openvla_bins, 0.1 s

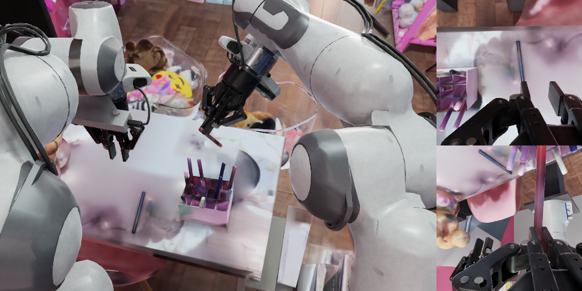R -28 -39 918, -57 80 19, 66 58 -47, 9. L -228 20 909, -1 78 63, -97 -17 19, 28. Camera 969, 0 -62 -79

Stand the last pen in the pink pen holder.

131 130 124 123 126 136 1 130 133 138 119 125 128 79
